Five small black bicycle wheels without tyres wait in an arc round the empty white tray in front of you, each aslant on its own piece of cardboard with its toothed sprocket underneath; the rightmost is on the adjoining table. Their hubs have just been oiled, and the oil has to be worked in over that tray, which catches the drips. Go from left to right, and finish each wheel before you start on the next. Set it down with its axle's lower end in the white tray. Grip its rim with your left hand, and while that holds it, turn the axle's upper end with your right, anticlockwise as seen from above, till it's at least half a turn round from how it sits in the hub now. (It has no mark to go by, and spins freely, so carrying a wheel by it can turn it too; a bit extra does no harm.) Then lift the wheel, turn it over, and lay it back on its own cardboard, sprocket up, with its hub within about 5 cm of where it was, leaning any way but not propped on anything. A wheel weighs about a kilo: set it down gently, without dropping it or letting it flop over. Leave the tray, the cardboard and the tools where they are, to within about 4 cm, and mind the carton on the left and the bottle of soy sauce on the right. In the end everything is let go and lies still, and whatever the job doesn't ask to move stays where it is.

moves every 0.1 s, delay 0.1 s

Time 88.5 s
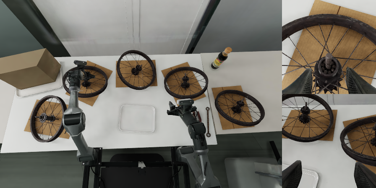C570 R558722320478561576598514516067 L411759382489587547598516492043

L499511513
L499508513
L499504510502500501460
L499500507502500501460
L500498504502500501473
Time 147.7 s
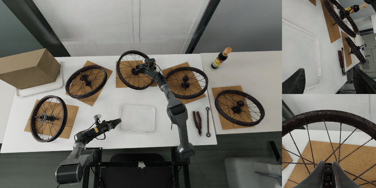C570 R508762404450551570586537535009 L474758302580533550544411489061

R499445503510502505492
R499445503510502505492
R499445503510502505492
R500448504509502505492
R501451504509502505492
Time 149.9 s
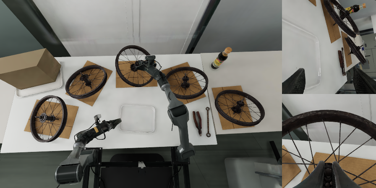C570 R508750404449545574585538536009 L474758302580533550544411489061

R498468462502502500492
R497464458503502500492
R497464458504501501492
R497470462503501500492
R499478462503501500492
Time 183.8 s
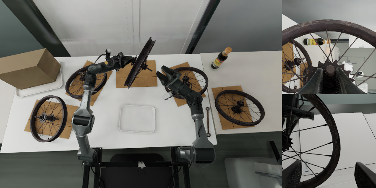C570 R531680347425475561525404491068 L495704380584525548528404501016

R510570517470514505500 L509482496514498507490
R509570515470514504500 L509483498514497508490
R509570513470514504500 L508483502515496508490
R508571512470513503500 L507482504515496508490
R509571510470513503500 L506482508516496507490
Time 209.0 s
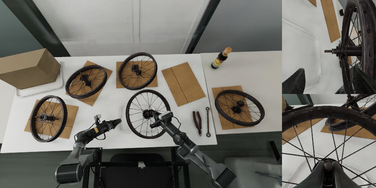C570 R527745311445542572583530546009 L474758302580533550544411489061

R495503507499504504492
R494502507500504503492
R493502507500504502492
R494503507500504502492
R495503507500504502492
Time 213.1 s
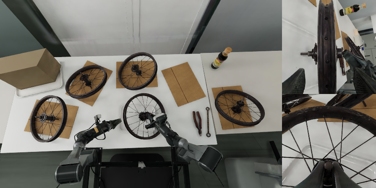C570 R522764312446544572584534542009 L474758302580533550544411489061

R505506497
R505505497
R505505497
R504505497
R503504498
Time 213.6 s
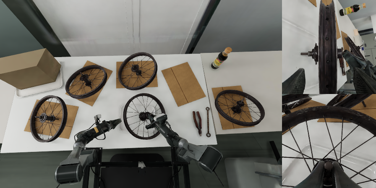C570 R523764312446543573584534542009 L474758302580533550544411489061

R502504498
R501504498
R501504499
R501503499
R501503499
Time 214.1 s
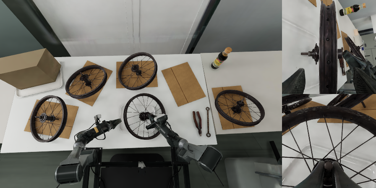C570 R523764312446542573584534543009 L474758302580533550544411489061

R501503499
R501503499
R501503499
R501503499
R501503499
R501502499
R501502499
R501502499
R501502499
R501502499
R501502499
R501502499
R500502499
R500502499499500499536
R500502500499500499536
R501504499498500498526
R503512496495500497506
R503513495495500497500
R503512496496500497500
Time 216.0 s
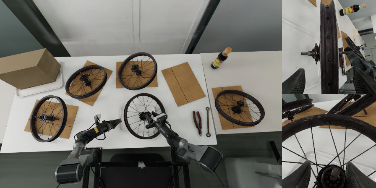C570 R522761313445538574583534544044 L474758302580533550544411489061

R502510497496500498500
R506501494497500498500
R510493492
R516483491496502502500
R519478491493504505500
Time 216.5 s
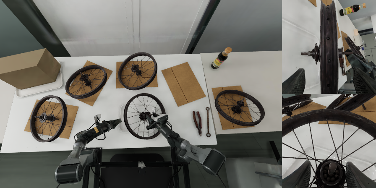C570 R524761311446542573584534543044 L474758302580533550544411489061

R516483494488506508500
R511487498485508511500
R507492501483510512500
R506494503483511514500
R505495504483512514500
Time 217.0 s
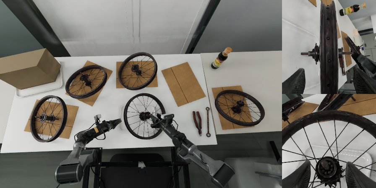C570 R531756309449550570583550526044 L474758302580533550544411489061

R505495504483512514500
R504496504483512513500
R504496504482512513500
R503497504482513512500
R502499503482513511500
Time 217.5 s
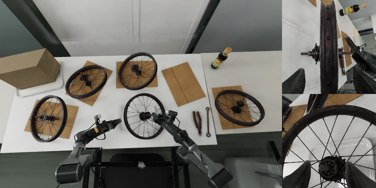C570 R533755311451558565574567496044 L474758302580533550544411489061

R502500503482513510500
R503501504482513509500
R502501504482513509500
R502501504481513508500
R501501504481513508500
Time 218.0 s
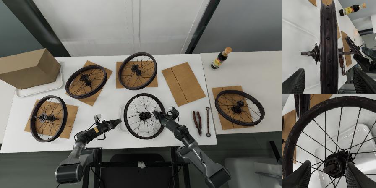C570 R534755311453567558560572465044 L474758302580533550544411489061

R501501503481513507500
R501502503482514507500
R502502502481515507500
R501501502482515507500
R501500502481515506500
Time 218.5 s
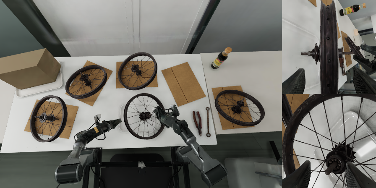C570 R534756312456577547543564436044 L474758302580533550544411489061

R500500502481515506500
R500500501481515506500
R500499500482516506500
R499499499482516505500
R499498499481516505500
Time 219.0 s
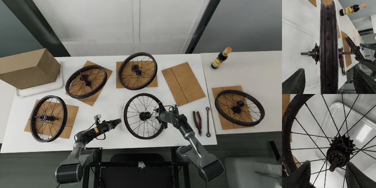C570 R533755312457583535522547415044 L474758302580533550544411489061

R499499499481516505500
R499498499481516504500
R498498498481517504500
R497497498481517504500
R497498497480517504500
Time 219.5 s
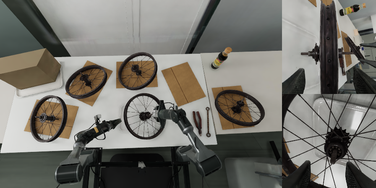C570 R532754311458588522500525403044 L474758302580533550544411489061

R498498497482516504500
R498498497483515504500
R498498498487511503500
R498499498490508502500
R499500499494505501500
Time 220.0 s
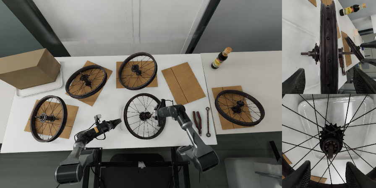C570 R531753310458590512480504402044 L474758302580533550544411489061

R499500500496503501500
R499500500497502500500
hold
hold
hold
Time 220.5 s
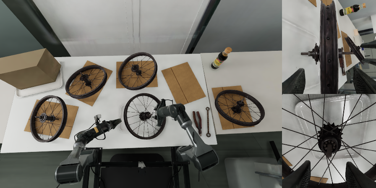C570 R531752310458590511478501403044 L474758302580533550544411489061

hold
hold
hold
hold
R496510501499501501500 L504501502
R491520502498502502500 L508503503
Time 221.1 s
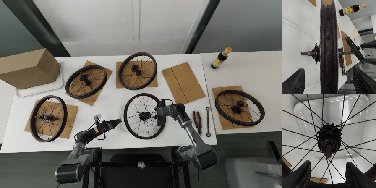C570 R531752309458590510477500403044 L474758302580533550544411489061

R486529503497502502500 L514506507499499501500
R484532504498502502500 L516509511
R486528504 L514509512499498501500
R489522503 L513508514
R492517502 L513507513
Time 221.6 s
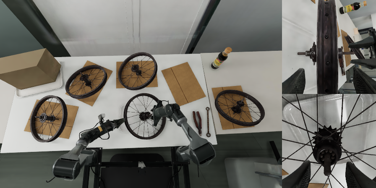C570 R526763310457590507474495403044 L480760303581533549543410490061

R494513501 L512506512
R496511501 L510506510
R497509501 L507505508
R498507500 L506505508
R499505500 L507505508
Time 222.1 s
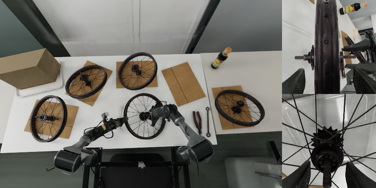C570 R523766311457590507474495403044 L484762306580533550543410489061

R500504499 L508506508
R500503499 L508506507
R500503499 L505505506
R500503499500500500460 L503503505500499502460
R500503500500500500460 L501503504500499502460
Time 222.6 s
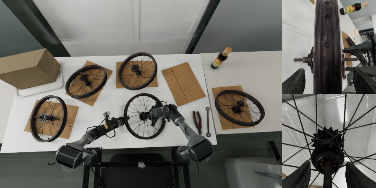C570 R524767311457590507474495404036 L487763307580533550543410490054

R500502500500500500472 L501503503500500502460
R500501500500500500492 L501501503500500501470
R500501499500499500492 L501501503500500501470
R500501499500499500492 L501500503500500501470
R500501499505490499492 L501500503
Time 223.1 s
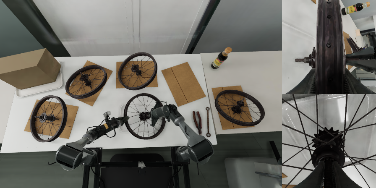C570 R524767311457590508474496403009 L487764307580534550544411490031

R500501499510480497492 L501501503
R500501499519462495492 L501501502
R500501499525449493492
R500501498529441492492
R500501498530439491492
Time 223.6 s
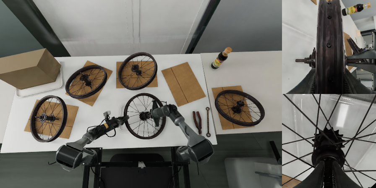C570 R524767312457590508518517403009 L487764308579534550544411491031

R499501498531438491492
R499501499531437491492
R499501499532437491492
R499501498532437491492
R499501498532437491492
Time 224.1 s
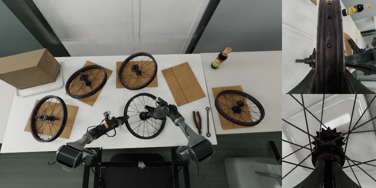C570 R523767312458590509583543465009 L487764308579534551544411491031

R499501499532437491492
R499501498532437491492
R499501498532436491492
R499500498532436491492
R499500498532436491492
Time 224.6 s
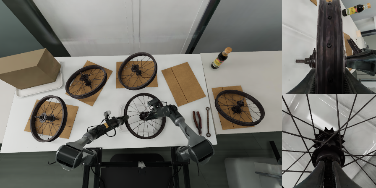C570 R522766312457590511575529559009 L487764309579534551545411491031

R499500498532437491492
R498500498532437491492
R498500498531437491492
R498500498531437491492
R498500498526447493492
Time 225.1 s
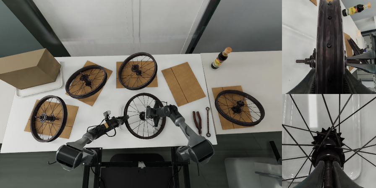C570 R522766311456589511508492599009 L487764309579534551545411490031

R498500498521457494492
R498500498512475497492
R498500498505488499492
R498500497501496500492
R499500497
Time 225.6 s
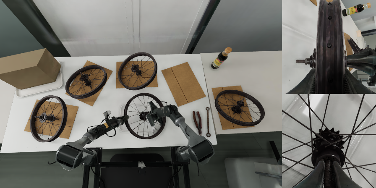C570 R522767311456589511454467582009 L487764309579534551545411490031

R499500498
R498500498
R499500498
R499500498
R499500498
R499500498
R499500498
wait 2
R499500499499501500536 L501500499500500499532
R499500499500501500536 L500500499500500499532
R500500501500500500526 L500500499500500500525
R503499504501500499506 L498498500500499499506
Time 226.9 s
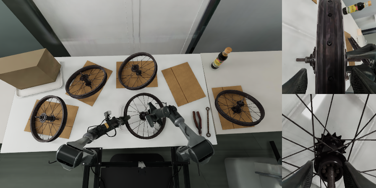C570 R521767309454589509454468583041 L487764308579535550545411490058

R504498505 L498498500
R503499505 L498498501
R503499505 L499499500
R507489503 L491496495
R511480501 L483493491
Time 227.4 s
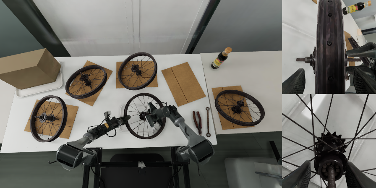C570 R522767310455589509454468583044 L487764308579535550545411490062

R519472501500503500500 L478490487502500502500
R526468503500505500500 L478489484504501505500
R524473504499505500500 L482492487504501505500
R528483509498509500500 L487496494506500508482
R532492514497513501500 L492496499508499511482
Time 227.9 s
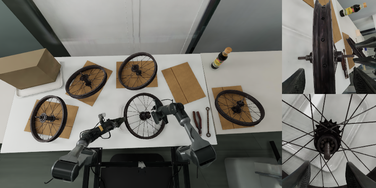C570 R530758312456589511459469586044 L480758304579534552547413485057

R532496515497514501500 L495495503509498511492
R533497515497515502500 L498491507512498512500
R535499515496516502500 L502487509514499513500
R529500513496514502500 L502487510513499511500
R529501512495515504500 L504484511513499512500
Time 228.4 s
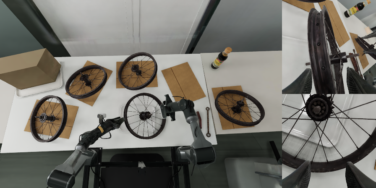C570 R544757319458589516478473594044 L479755305573538557560425473044

R532501512495517505500 L508482511514500514500
R525500509496514504500 L506485510511499511500
R527500508496515505500 L509486510511500513500
R531501508496518506500 L514486509511501516500
R522500506497514505500 L510489507508501513500
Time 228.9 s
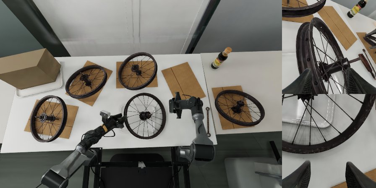C570 R558758324459589520500478598044 L483749308568540561571442460044

R523500505497515506500 L512493507507501515500
R526500505496517507500 L516497506507502518500
R531501504496520508500 L522497505508503522500
R531500504496522509500 L523498506509504524500
R528499503497522510500 L523501504508504525500
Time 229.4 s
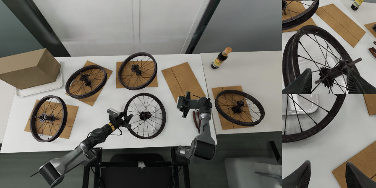C570 R571759327459587526526484595044 L492745309562548563579464450044

R525499502497522511500 L523504501506505525500
R519498502497521511500 L523506499504504525500
R514498502497521512500 L523507498503504525500
R507497502497521513500 L524509497502505524500
R503496503497521514500 L524510496501505524500
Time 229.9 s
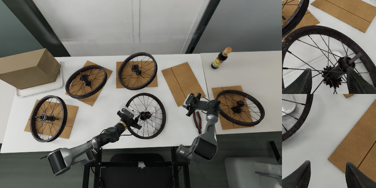C570 R582758329459583537556491583044 L504745309549561562580495441044

R496494505498521515500 L524511494501505525500
R492491506499521515500 L524511493501506525500
R486488508499521515500 L524511493500506525500
R483485510500521515500 L524511492500506525500
R479483510500519515500 L520510492499506522500
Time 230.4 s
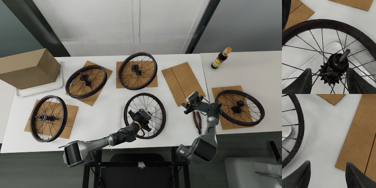C570 R580756331455578544575507566044 L515748307535573559573518434044

R478484509500515514500 L514509493499505519500
R480486507500512512500 L510507495499503515500
R486490505500508508500 L505505497500501510500
R488491503501506506500 L502503498500501507500
R489492503501506505500 L500502498500500505500
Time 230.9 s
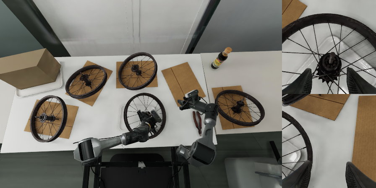C570 R573751334451571551584523548044 L523751305521580556561534428044

R489492503501506505500 L501502498500500505500
R489492503501505505500 L501502498499500505500
R490492502501505505500 L501503498499500504500
R490493502501504505500 L499502498499500503500
R490493502501504505500 L498502498
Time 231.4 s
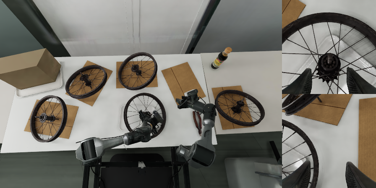C570 R570748335451568554586529542044 L524752305518581555558536427044

R493494501501503503500 L498502499
R495496501501502502500 L498502499
R497497500 L499501499
R497497500
R497497501
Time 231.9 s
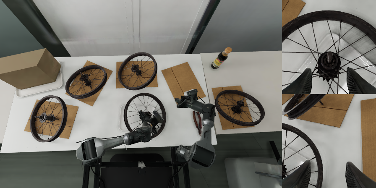C570 R569747335450567554586532540044 L523752305517582555558537427044

R497497500
R498498500
hold
hold
hold
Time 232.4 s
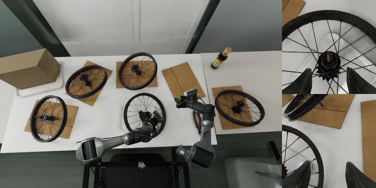C570 R568747335450566555586532540044 L523752305517582555558537427044

hold
L501508505
L503516509
L505524515
L505529519
L504526519501499499500
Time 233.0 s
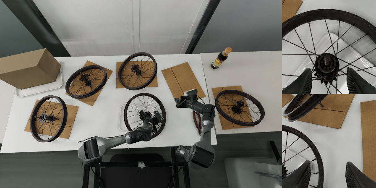C570 R568747335450566555586532540044 L524756306516582554557537427044

L503521517
L503515515
L503513514
L501508510501499498460
L500505507501499498460
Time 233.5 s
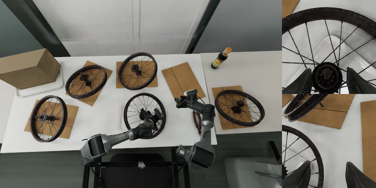C570 R568747335450566555586532540044 L526765311516583554558537427036

L500502505501499499472
L501502503501500499492
L500502503501500499492
L500502503501500499492
L503495503502501497492
L505488504503501496492
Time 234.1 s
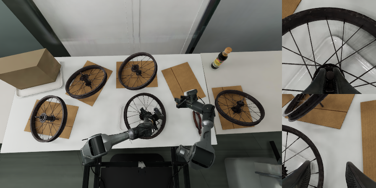C570 R568747335450566555586532540044 L525765312516582555559537428009

L505482505503502496492
L506476505504502495492
L506468505504502495492
L506461505504502495492
L505453505504502495492
L504445505504502495492
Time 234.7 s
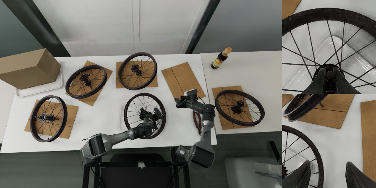C570 R568747335450566555586532540044 L525765312515583554559536428009

L504447507506502495492
L505451508507503494492
L505455508507503493492
L505457508507503493492
L505457508507503493492
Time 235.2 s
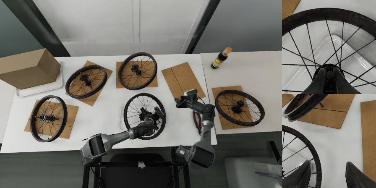C570 R568747335450566555586532540044 L525763312514584553559536427009

L505457508507503493492
L504461507506502493492
L503471506505501495492
L501485504503501498492
L500496502
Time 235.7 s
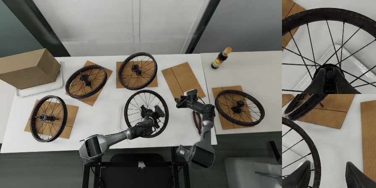C570 R568747335450566555586532540044 L527752313520580556560536428009

L499502500
L500503500
L501502500
L501502500
L501502499
L501502499
L501502500
L501502500
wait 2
R499496501500502503500 L501499499499500498492
R498491502499504505500 L501496498498500496492
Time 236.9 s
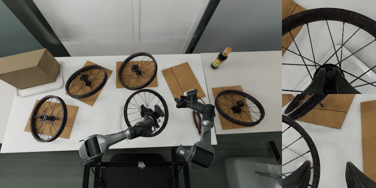C570 R568747335450566556586532540044 L526752314519580557559537428009

R496483504498508511500 L499489497495499491492
R496476506497511516500 L498481496493498487492
R494469508497512519500 L496472496491497482492
R494466508497512521500 L495465496490497479492
R496465508497513522500 L494462497490496476492
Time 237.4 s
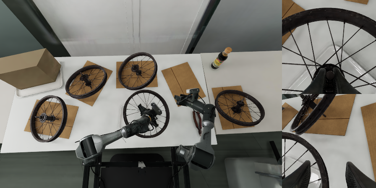C570 R567740337447560560584547528044 L524748313527581551565524428009

R497464507497513522500 L494460499490495475492
R497463507497513522500 L493459501490494474492
R497463507497512522500 L494458503490493473492
R498463507496512523500 L494456504491492471492
R499463507496512523500 L495454505491491470492
